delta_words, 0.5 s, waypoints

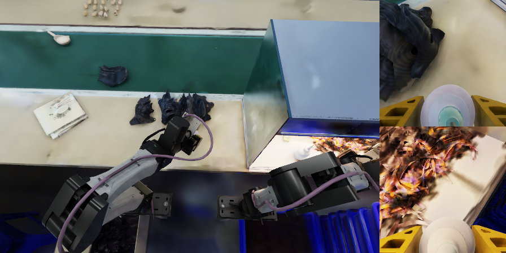R 572 716 213, 57 68 45, 58 5 -82, 43. L 10 733 330, 45 68 58, 79 -1 -61, 41. Camera 810, 0 90 44, 100 0 0

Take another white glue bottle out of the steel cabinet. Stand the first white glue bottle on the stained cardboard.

R left 7 up 18 near 5 tipright 3 close 2 L left 15 up 4 tipnear 1 ccw 1 close 2
